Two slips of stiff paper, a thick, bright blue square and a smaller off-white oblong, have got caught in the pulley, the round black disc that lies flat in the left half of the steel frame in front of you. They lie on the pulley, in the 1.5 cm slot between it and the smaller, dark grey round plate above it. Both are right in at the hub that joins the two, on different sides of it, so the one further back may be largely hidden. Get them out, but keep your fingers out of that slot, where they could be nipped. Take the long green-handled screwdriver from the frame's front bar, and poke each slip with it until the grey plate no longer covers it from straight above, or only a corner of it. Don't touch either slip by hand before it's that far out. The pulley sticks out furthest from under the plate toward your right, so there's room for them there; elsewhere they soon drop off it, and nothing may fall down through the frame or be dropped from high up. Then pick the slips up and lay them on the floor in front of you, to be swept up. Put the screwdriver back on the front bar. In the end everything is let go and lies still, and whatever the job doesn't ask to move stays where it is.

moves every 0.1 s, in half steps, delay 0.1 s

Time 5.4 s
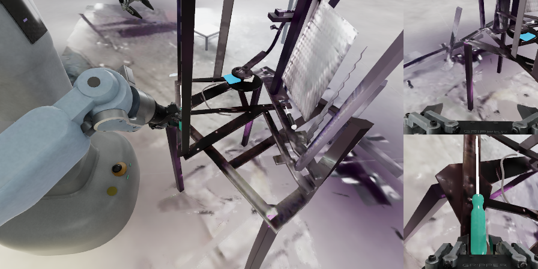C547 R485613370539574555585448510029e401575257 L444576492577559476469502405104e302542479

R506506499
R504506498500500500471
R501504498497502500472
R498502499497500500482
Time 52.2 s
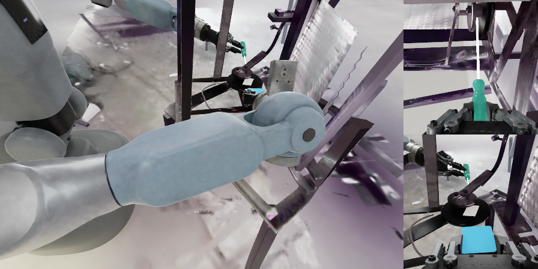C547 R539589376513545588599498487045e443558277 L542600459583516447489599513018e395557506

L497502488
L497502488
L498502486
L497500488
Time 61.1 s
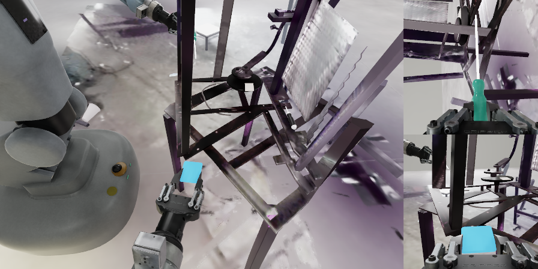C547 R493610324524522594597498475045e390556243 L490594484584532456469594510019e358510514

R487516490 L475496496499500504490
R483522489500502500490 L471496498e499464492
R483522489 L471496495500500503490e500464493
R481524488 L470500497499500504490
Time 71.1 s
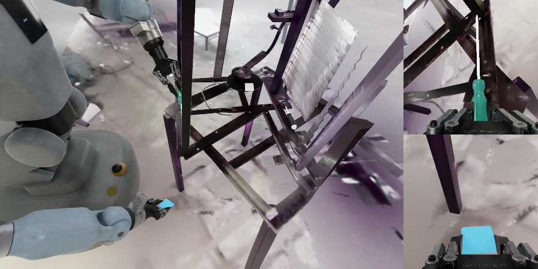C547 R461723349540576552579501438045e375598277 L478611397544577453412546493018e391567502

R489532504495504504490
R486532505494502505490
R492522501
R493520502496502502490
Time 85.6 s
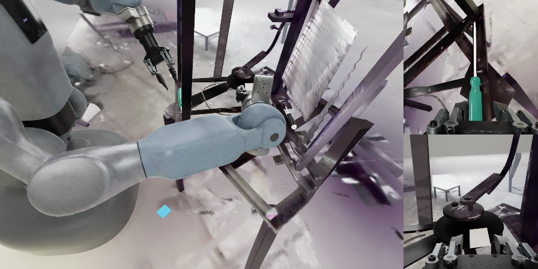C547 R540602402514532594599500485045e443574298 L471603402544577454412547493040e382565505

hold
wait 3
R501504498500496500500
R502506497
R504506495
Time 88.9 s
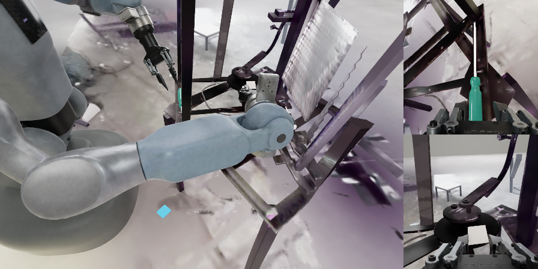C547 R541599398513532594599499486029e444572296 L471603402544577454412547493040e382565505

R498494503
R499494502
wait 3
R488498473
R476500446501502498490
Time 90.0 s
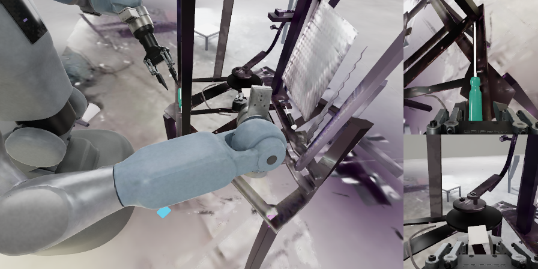C547 R535598385515531594599499484029e436575284 L471603402544577454412547493040e382565505

R471500440501504498490
R466502439
R471502440
R469500441500502497490
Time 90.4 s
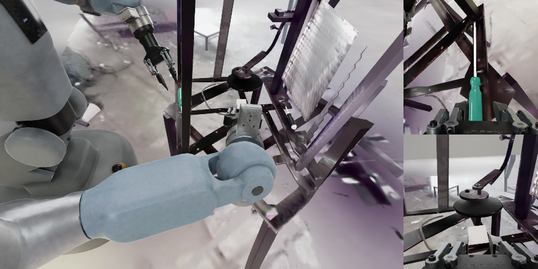C547 R529598372517530594598499482029e427575274 L471603402544577454412547493040e382565505

R469500438
R471502440501504498490
R471502440e454500468
R467506437
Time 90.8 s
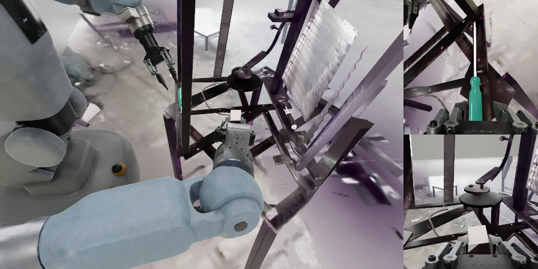C547 R523598359519530594598498480029e418574266 L471603402544577454412547493040e382565505

R469504438500504500490
R467506442
R460512444500502497490
R461514445501502498490
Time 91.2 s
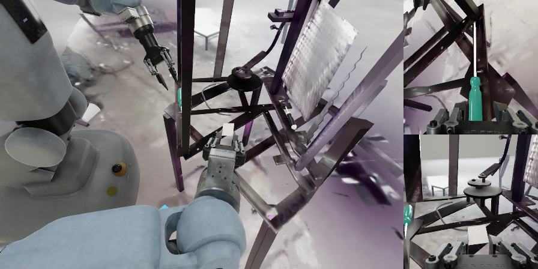C547 R516599346522529593598498478029e409573259 L471603402544577454412547493040e382565505

R459518448503502500490
R455522450504502498490
R454524452
R451528455503502500490
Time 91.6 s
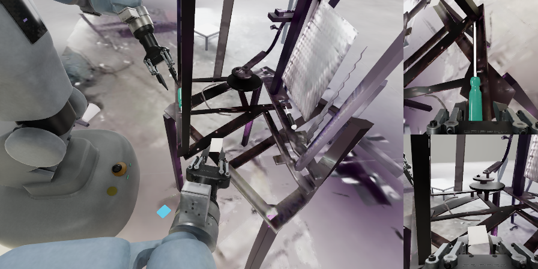C547 R508602335523527593597498477029e399570253 L471603402544577454412547493040e382565505

R449528458506502499490
R449534461504502501490
R451534462503502500490
R450538464504502498490
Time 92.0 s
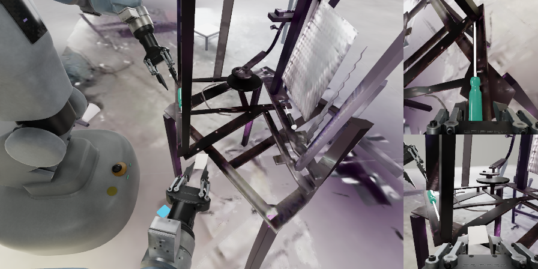C547 R498608327525523594597498475029e389568249 L471603402544577454412547493040e382565505

R450540467506502499490
R455550476502502501490
R461558482496504502490e476488492
R463558486496504502490e478488493
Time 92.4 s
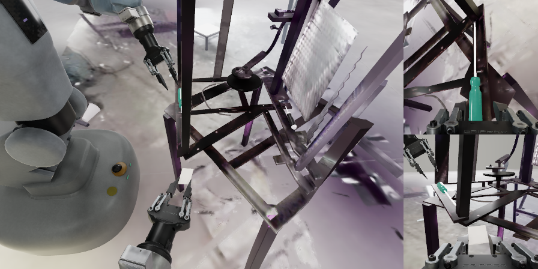C547 R488616321527521594596497473029e382566247 L471603402544577454412547493040e382565505

R467564500493504502490
R474570511489504504490
R474566518491502506490
R481564521492504504490
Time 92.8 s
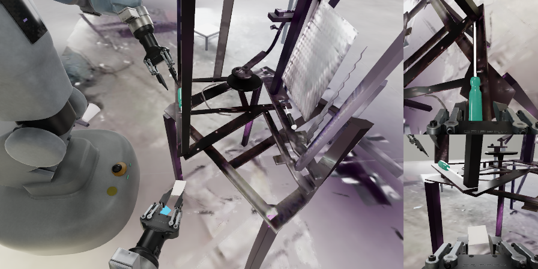C547 R483629321529527592595498470029e379566247 L471603402544577454412547493040e382565505

R483568525490504503490
R482564527490502503490
R483564525492504504490
R485566523491504506490
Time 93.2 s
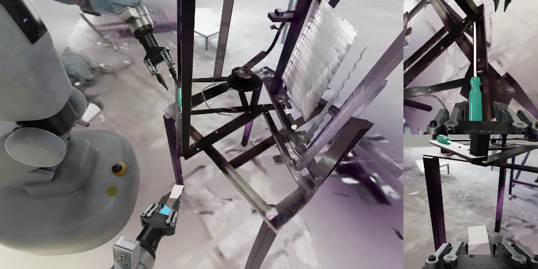C547 R480643325531535588595497468029e377569249 L471603402544577454412547493040e382565505

R482566524491504506490
R484564521492504504490e488528519
R481570521491504506490e489532521
R485566516489506504490
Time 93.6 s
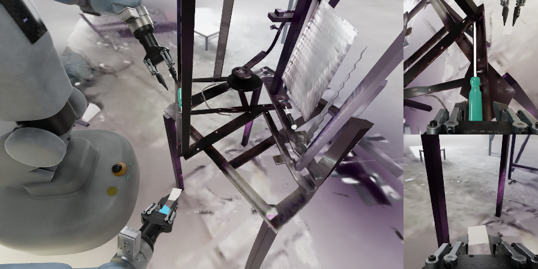C547 R477657329533542585594498465029e376574252 L471603402544577454412547493040e382565505

R486566512491508506490
R482570514491508508490
R480570513488508509490
R481568508490508507490
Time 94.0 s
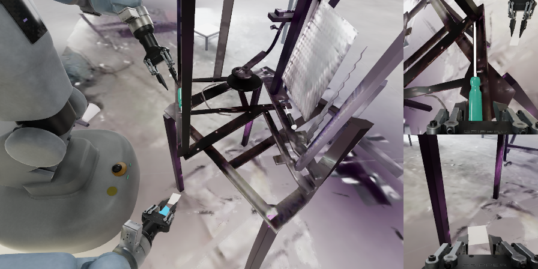C547 R475671331536550579591498460029e374579255 L471603402544577454412547493040e382565505

R480570510490508507490
R480572507488510509490
R481570508491510508490
R480572507491508508490e490530530
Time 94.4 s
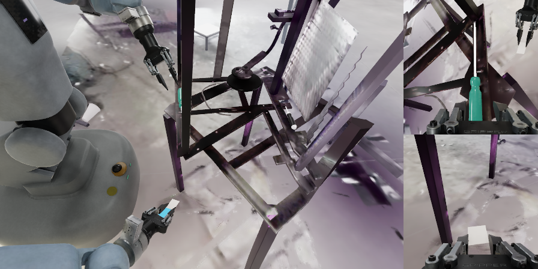C547 R472685333538557572588499453029e373583259 L471603402544577454412547493040e382565505

R481572505490508507490
R485568503490510507490
R482570504488510509490
R481570508490510507490
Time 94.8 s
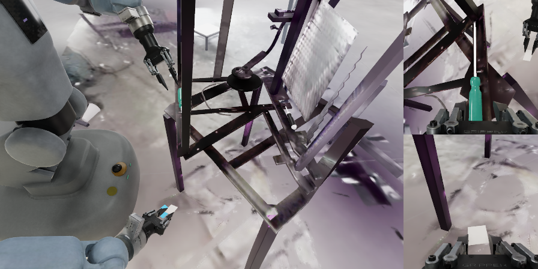C547 R469700333540565565585500448029e371589265 L471603402544577454412547493040e382565505

R484568508490510507490
R481572505488508509490
R484568505490508507490
R484568505490510507490
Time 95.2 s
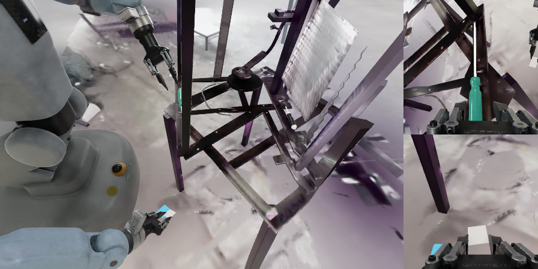C547 R465714334540572557581500442029e371594272 L471603402544577454412547493040e382565505

R482572504488510509490
R482570507490508507490
R484570505490508507490
R482572504488510509490
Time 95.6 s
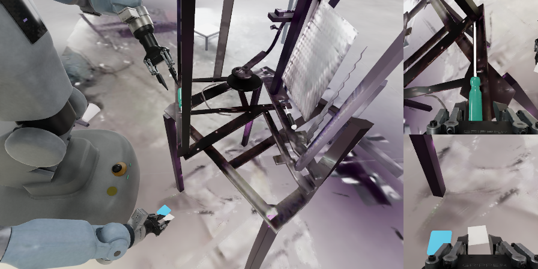C547 R462728335540578548577500436029e373599279 L471603402544577454412547493040e382565505

R483570502490508507490
R485562503490506507490
R487552500491506506490
R490540503494506505490
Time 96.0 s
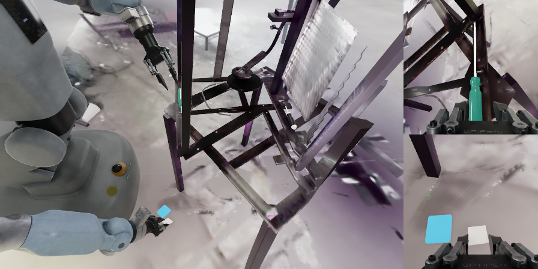C547 R459741336539583540573499432029e376604288 L471603402544577454412547493040e382565505

R490534500495504504490
R494528498496504502490
R494522501496502502490
R494516501
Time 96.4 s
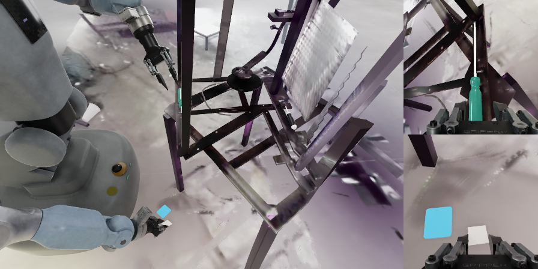C547 R458748336538585536571498429029e378606293 L471603402544577454412547493040e382565505

R497514500
R498516499
R500516500
R500516500
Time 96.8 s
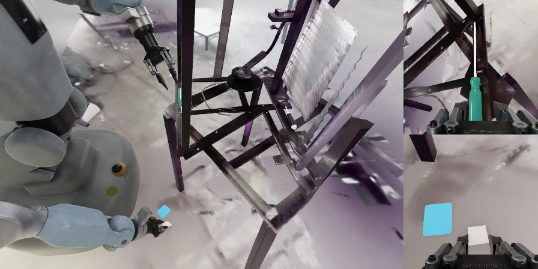C547 R457751336538586535571498429029e380607296 L471603402544577454412547493040e382565505

R500510500
hold
hold
hold
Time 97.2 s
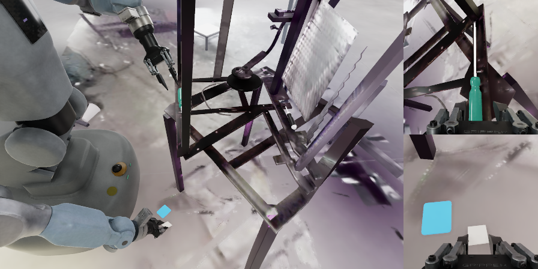C547 R457752336538586535571498429029e381607297 L471603402544577454412547493040e382565505

R502502501500500500516
R502500501500500500516
R502500501500500500512
hold
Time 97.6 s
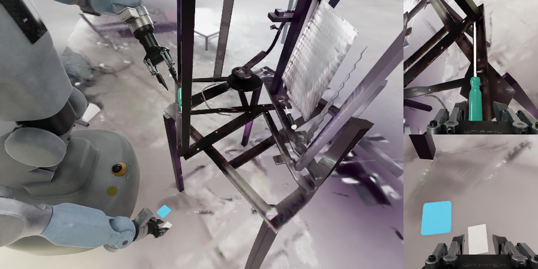C547 R457752336538586535570498429042e381607297 L471603402544577454412547493040e382565505

hold
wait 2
R495464496
R492430491
R489406484
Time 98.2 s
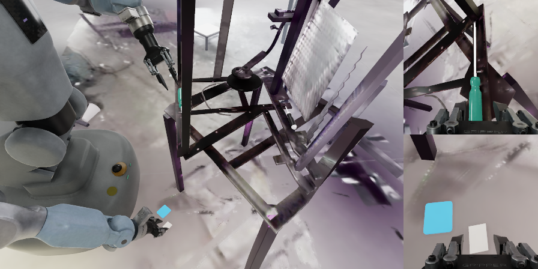C547 R456748335537586534570498429044e378606293 L471603402544577454412547493040e382565505

R488396486
R492434494
R501476506
R502496507
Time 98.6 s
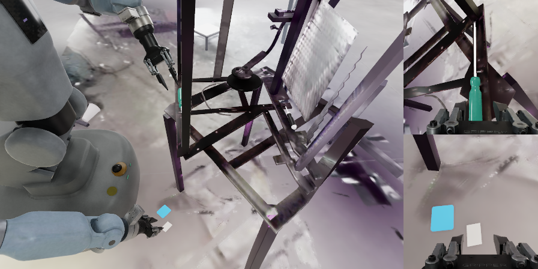C547 R454734332538586535571498429044e367600281 L471603402544577454412547493040e382565505

hold
hold
hold
hold
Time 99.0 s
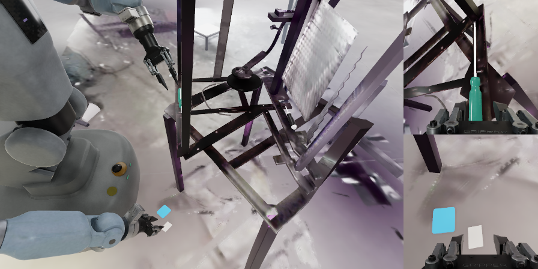C547 R454734332538586535571498429044e367600281 L471603402544577454412547493040e382565505

hold
hold
hold
hold
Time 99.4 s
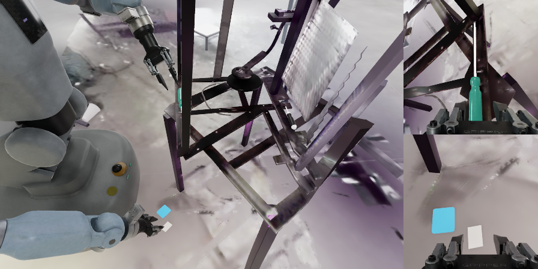C547 R454734332538586535571498429044e367600281 L471603402544577454412547493040e382565505

hold
hold
hold
hold
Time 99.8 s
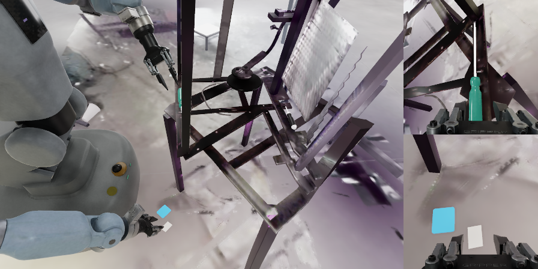C547 R454734332538586535571498429044e367600281 L471603402544577454412547493040e382565505

done
